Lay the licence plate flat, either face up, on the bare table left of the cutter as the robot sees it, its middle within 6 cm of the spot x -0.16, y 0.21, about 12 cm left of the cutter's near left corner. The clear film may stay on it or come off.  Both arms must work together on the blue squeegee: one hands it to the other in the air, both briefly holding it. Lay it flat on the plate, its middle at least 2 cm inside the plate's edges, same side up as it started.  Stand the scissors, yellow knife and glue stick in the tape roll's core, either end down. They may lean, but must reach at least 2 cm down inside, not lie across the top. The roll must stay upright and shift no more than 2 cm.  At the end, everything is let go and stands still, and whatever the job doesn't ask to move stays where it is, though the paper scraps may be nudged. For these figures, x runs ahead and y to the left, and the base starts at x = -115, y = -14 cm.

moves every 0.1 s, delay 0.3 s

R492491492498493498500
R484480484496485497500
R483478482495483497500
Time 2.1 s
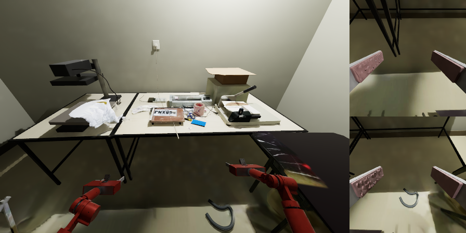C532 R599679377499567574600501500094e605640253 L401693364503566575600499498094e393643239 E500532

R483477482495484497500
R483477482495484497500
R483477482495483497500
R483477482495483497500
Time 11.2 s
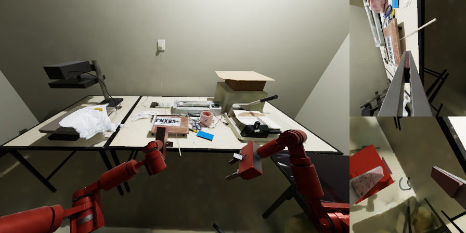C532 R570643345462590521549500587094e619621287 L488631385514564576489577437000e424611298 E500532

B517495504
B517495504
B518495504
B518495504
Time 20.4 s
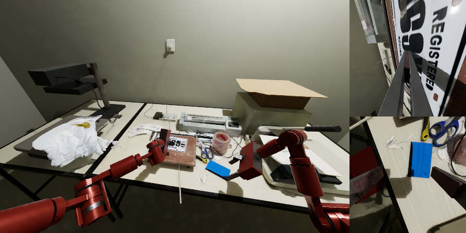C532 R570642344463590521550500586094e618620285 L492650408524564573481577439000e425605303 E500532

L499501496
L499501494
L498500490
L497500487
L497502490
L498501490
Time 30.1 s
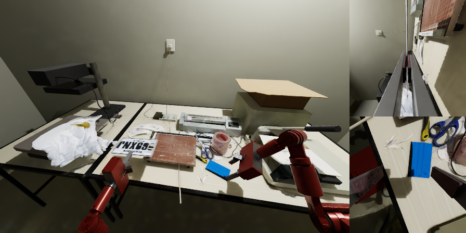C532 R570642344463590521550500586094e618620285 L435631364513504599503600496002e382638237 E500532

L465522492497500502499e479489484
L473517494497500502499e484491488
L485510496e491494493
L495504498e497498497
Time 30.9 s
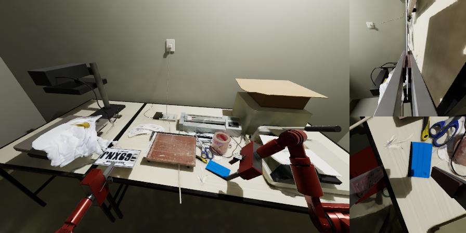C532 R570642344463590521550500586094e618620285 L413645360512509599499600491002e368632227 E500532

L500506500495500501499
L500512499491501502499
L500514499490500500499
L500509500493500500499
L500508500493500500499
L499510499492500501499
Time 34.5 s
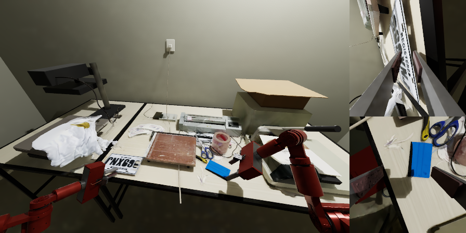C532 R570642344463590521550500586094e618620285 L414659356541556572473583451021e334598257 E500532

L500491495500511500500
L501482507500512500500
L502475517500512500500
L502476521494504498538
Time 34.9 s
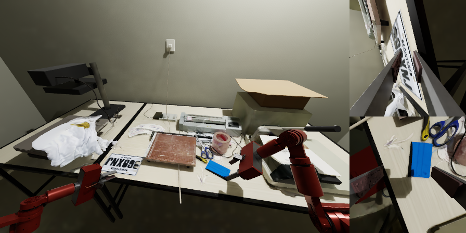C532 R570642344463590521550500586094e618620285 L414658352551555566467583456021e330590258 E500532

L502482520489495495538
L501488514492496498522
Re502489488 L504488513490497499500
Re502489487 L510489511482494496500e513489522
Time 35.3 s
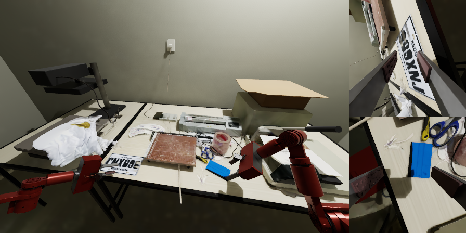C532 R570642344463590522551500586094e618619285 L415650359557559558467581451057e329577269 E500532

Re500491491 L516486512479493494534e515490528
L522486510477493492534e517496530
R500504501 L522482510480494493518
R500505501 L518481510484494495500
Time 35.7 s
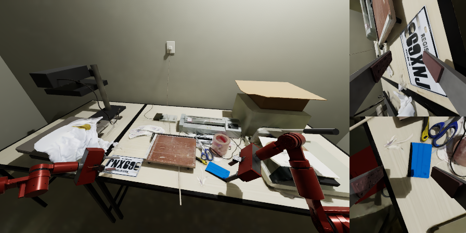C532 R567649340463590521550500587094e616625279 L413653360554567552473572436075e330579272 E500532

R500504500 L517483509484493496500
R500503500 L518484508484493495500e520514520
L520484507485494495500e523519519
L521487503484494495500
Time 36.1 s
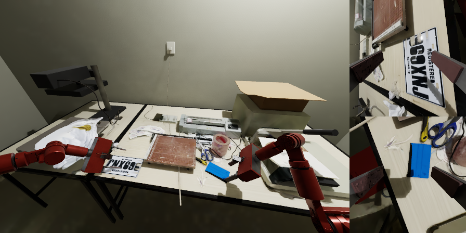C532 R569646344462590522550500587094e618621282 L423644367555575537485552416093e340576285 E500532

L521485503484493496500
L520485502485493496500e525506521
L521485502485494495500e527509519
L521487500484494495500
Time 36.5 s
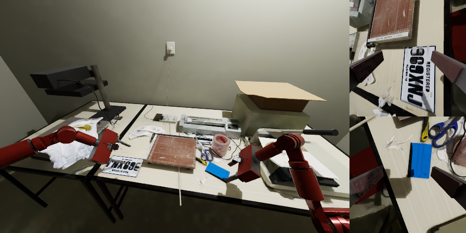C532 R569646344462590522550500587094e618621282 L431638369556579525498531405093e349579294 E500532

L522486499484494496500
L522486499484494496500
L513491500491497497500e517502510
L504496500e506506502
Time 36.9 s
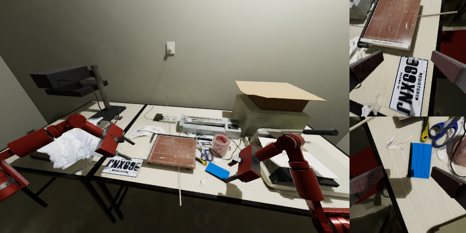C532 R569646344462590522550500587094e618622282 L439632369559580512509508401093e359580302 E500532

hold
hold
hold
R500508508499502499500e497500501
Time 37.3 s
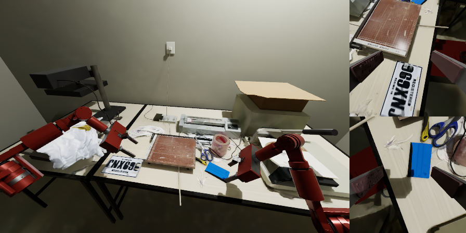C532 R569646344462590522550500587094e618622282 L443630369561579507512499401093e364579306 E500532

R502530525497507496500e489500505
R504547533495509493500e483501507
R505540524496506493500e486500506
R502517510499502497500e494500502
R500503502
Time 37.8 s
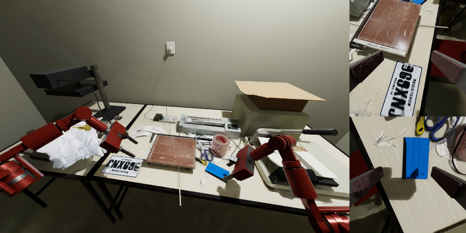C532 R570659352469593520557501582094e615622283 L443630369561579507512499401093e364579305 E500532

hold
hold
hold
R499501500
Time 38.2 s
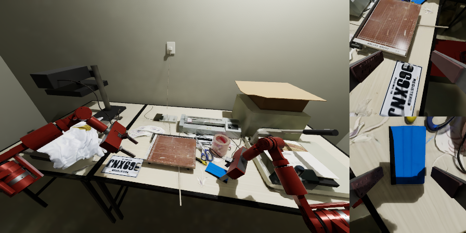C532 R571663355472594520559500581094e613622284 L443630369561579507512499401093e364579306 E500532

R498502501
R499502501
R499502501
R498503502500500499500
R498502501
R499502500
R500504500
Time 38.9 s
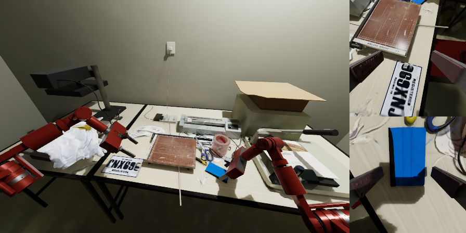C532 R570664355473594520559500581094e612622284 L443630369561579507512499401093e364579306 E500532

R500504500
R500504500
R500503500
R500503500
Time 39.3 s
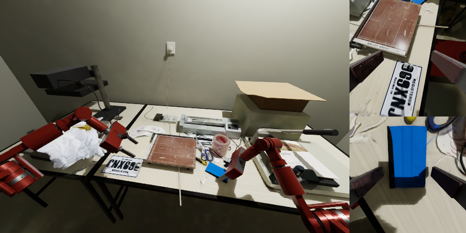C532 R570665355473594520559500581094e612622284 L443630369561579507512499401093e364579306 E500532

R500503500
R500504499
R500504500
R500503500
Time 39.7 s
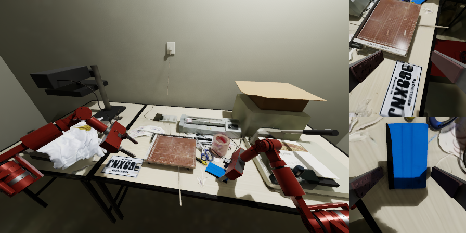C532 R570667355473594520559500581094e612623283 L443630369561579507512499401093e364579306 E500532

R499503500
R500504500
R500500500
R500500500
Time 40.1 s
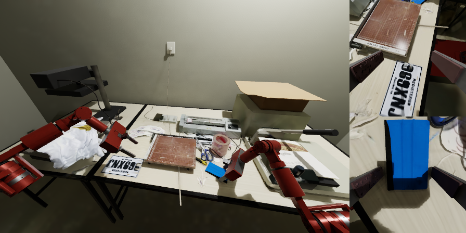C532 R570668355473594520559500581094e612623283 L443630369561579507512499401093e365579306 E500532

R501500500
R501499500
hold
R500500499500500500460
R500500499500500500460
R501500500500500500460
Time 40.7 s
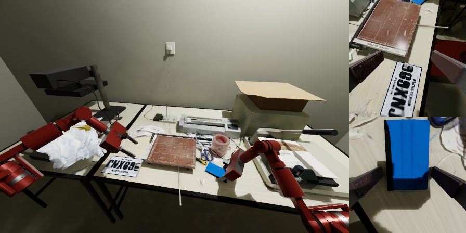C532 R569668356473594520559500581094e612623283 L443630369561579507512499401093e364579306 E500532

R500500500500500500460
R500500500500500500460
R500492500
R500485500
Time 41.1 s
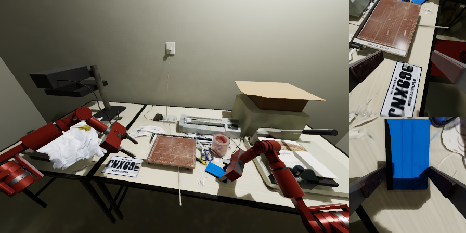C532 R569668355473594520559500581081e612623283 L443630369561579507512499401093e364579306 E500532

R497475496502500503490
R493466492505500506490
R492464490506500508490
R492466489505500508490
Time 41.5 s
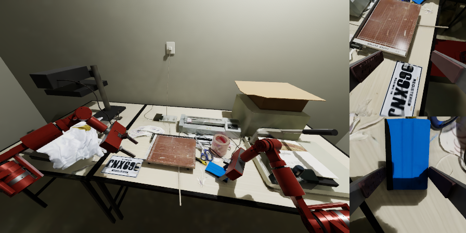C532 R569662355472594521558499581081e612623283 L443630369561579507512499401093e364579306 E500532

R496480494502500504490
R499495499
hold
hold
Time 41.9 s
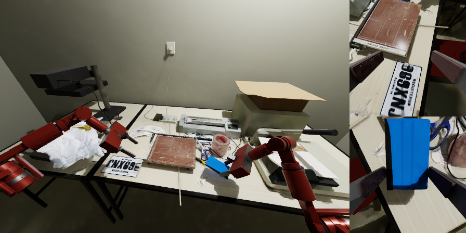C532 R566650351462589527558500581081e614623282 L443630369561579507512499401093e364579306 E500532

hold
R482498496500499501490e491501502
R437493487499494502490e469500511
R393484472499489503490e444496519
R379475459500487502490e433492519
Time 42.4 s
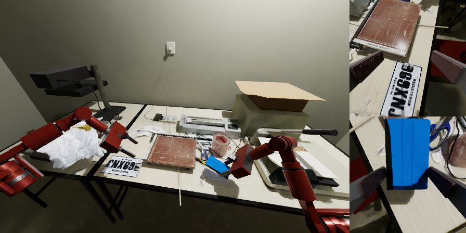C532 R564650350463589527558500581081e609623283 L443630369561579507512499401093e364579306 E500532

R391473454502487501490e436488515
R431481466502490500490e458491507
R473491486501496500490e483495503
R495498497
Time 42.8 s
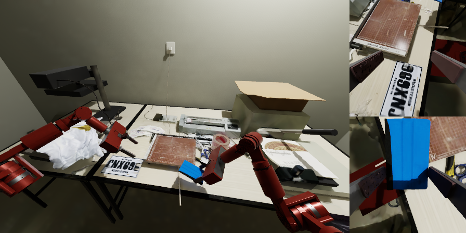C532 R517641335456588519543502590081e591621288 L442630369561579507512499401093e364579305 E500532

hold
hold
hold
L505501498500501501500e503501501
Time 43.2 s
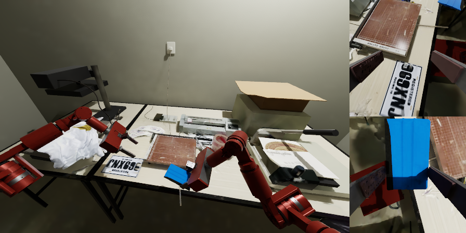C532 R511639331455588519540501592081e583619290 L443630369561579507512499401093e365579306 E500532

L519503493500505502500e514505506
L537505485500510503500e529509511
L552506477499514504500e542512514
L561505471499517504500e553513515
L566502466500519505500e560512512
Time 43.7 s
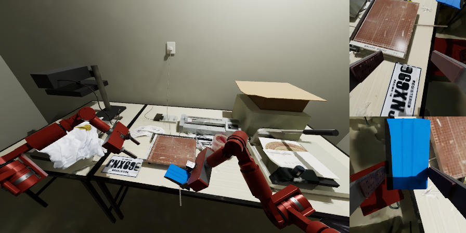C532 R511639331455588519540501592081e583619290 L450632366559581502504500400093e372581308 E500532

L566498463501519505500e564510508
L562494462502518505500e563507504
L553492464502515504500e557504499
L545491467502513504500e551502496
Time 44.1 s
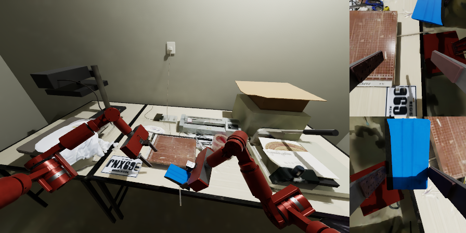C532 R511639331455588519540501592081e583619290 L477632352552585488478499403093e395586313 E500532

L534492474501510503500e539499496
L520494484501506501500e523499497
L507497494e508500498
hold
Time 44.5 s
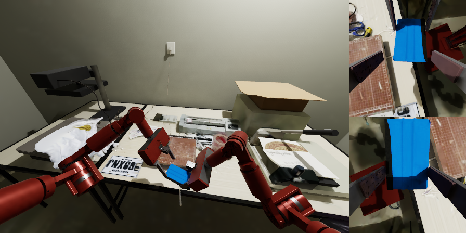C532 R511639331455588519540501591081e583619290 L497629338544588480459500409093e415587313 E500532

hold
hold
hold
L500509500500500501500e501503499
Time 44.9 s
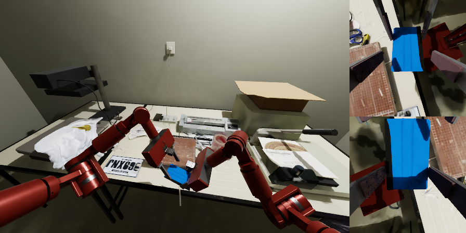C532 R511639331455588519540501592081e583619290 L498629337543588480458500409093e419588312 E500532

L501525499501500504500e503509496
L502527499502500504500e504510495
L501514499e501506497
L500503499
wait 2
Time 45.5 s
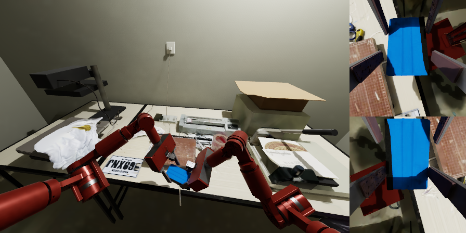C532 R511639331455588519540501592081e583619290 L498637337539590482458500409093e420590311 E500532

hold
L500500500500500500460
L500500500500500500460
L500500500500500500460
L500500500500500500460
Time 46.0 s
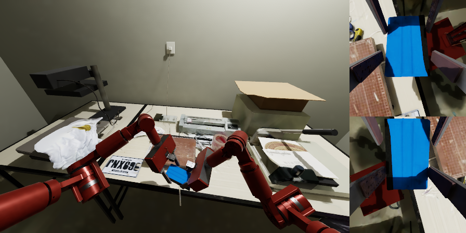C532 R511639331455588519540501592081e583619290 L498637337539590482458500409082e420590310 E500532

L500499500500500500460
hold
hold
hold
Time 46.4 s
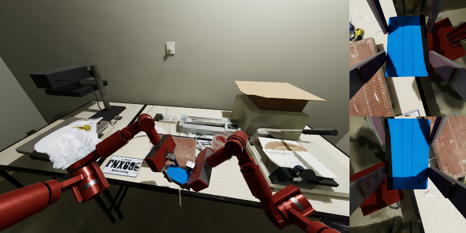C532 R511639331455588519540501592081e583619290 L498637337539590482458500409081e420590310 E500532

hold
R500500500500500500514
R500500500500500500513
R500499500500500500509
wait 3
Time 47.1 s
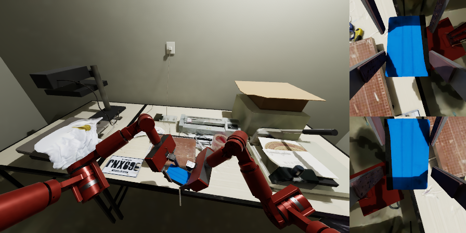C532 R511639331455588519540501591094e584620289 L498637337539590482458500409081e420590310 E500532

R504492499502500504500
R508484497504500509500
R520476491506500513460
R531470487507500516460
R521481492504500510464
R507497498501500502482
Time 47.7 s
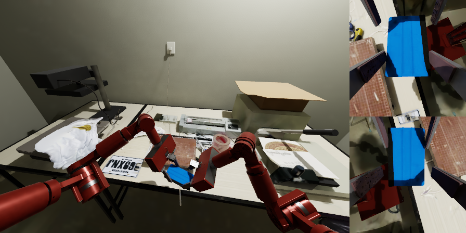C532 R515632330445580524540500591078e588622286 L498637337539590482458500409081e420590310 E500532

R500500500500500500492
hold
hold
hold
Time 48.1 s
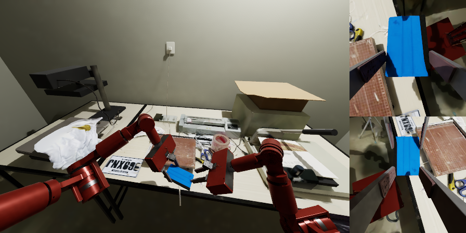C532 R520628328439574527541501591044e595626282 L498637337539590482458500409081e420590310 E500532

L492503506499498500490e494501501
L470509521498494499490e479504502
L441515537496489498490e460508501
L413519547496485498490e444509499
L394518550497481497490e434508494
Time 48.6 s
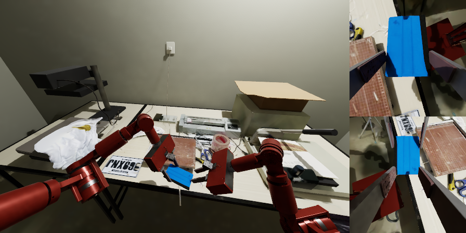C532 R520628328439574527541501591043e595626282 L493638340541589482461500408081e414591310 E500532

L385513546498480496490e432504489
L380507539500481497490e434500485
L390501529503482498490e442497483
L412497518503486498490e454497483
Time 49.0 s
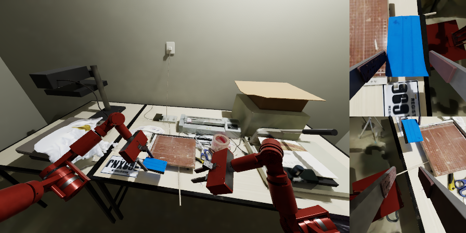C532 R520628328439574527541501591043e595626282 L451646361549587489485496401081e391594308 E500532

L445497509502492499490e473496489
L480498503501497500490e490498496
L497500500
hold
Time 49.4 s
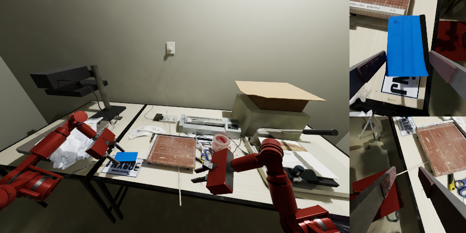C532 R520628328439574526540501591043e595626282 L413646369552586502506499400081e372593303 E500532

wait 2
L500519502e504507498
L500558502e514520495
L500567498e515523494
L501535496e508512496
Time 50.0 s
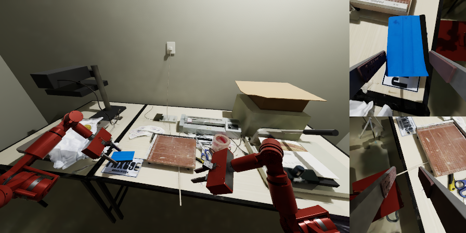C532 R520628328439574527541501591043e595626282 L413648371552585503505500400081e371595302 E500532

L501507499
hold
hold
hold
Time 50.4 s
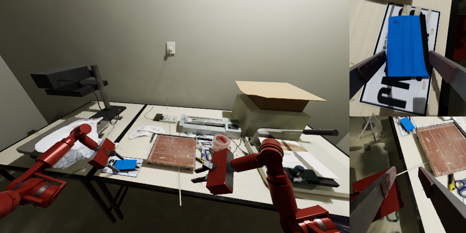C532 R520628328439574527541501591043e595626282 L413666369552586502506499400081e375600301 E500532

L500499500500500500514
L500499500500500500513
L500500500500500500509
hold
hold
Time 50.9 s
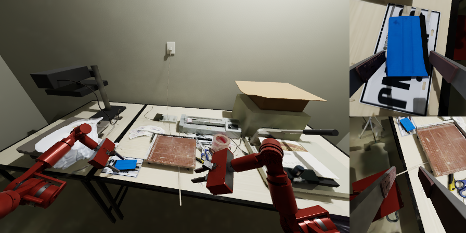C532 R520628328439574527541501591043e595626282 L413666370552585502506500400095e375600301 E500532

hold
L500487500
L499474500
L498460493
L498451486
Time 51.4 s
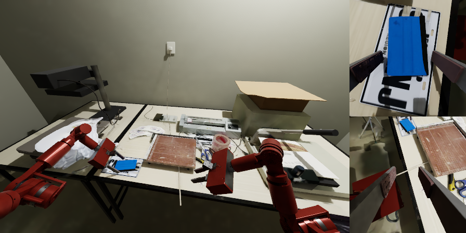C532 R520628328439574527541501591043e595626282 L414664369552585502505499400094e374599301 E500532

L498470491
L499494498
hold
hold
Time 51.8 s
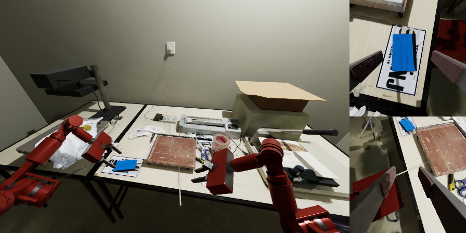C532 R520628328439574527541501591043e595626282 L413647366552585503506500400094e371598300 E500532

hold
R503501505500503500540
R506503510500506500540
R507503512500507500535
R507504512500507499515
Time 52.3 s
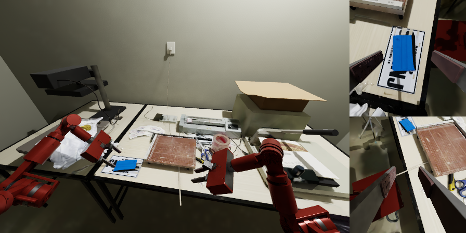C532 R521628328439574527542501591058e595626282 L413647366552585503506500400094e370598300 E500532

R507504512500507500500
R505503509500505500500
R505503509500505500500
R506503511500506500500
